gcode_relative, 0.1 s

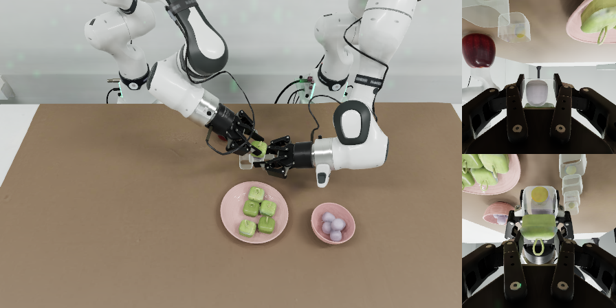R 490 44 167, 19 79 -58, -97 24 0, 45. L 490 50 108, -22 -89 -39, 97 -24 -1, 44. Camera 1042 -65 880, -59 3 -81, 3 100 2

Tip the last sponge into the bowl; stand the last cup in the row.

T1 G91 G1 X9.3 Y-4.8 Z-2.6 A-0.8 B0.3 C-0.5 S19.6
T2 G91 G1 X4.7 Y11.7 Z0.2 A0.0 B0.0 C0.0 S20.1
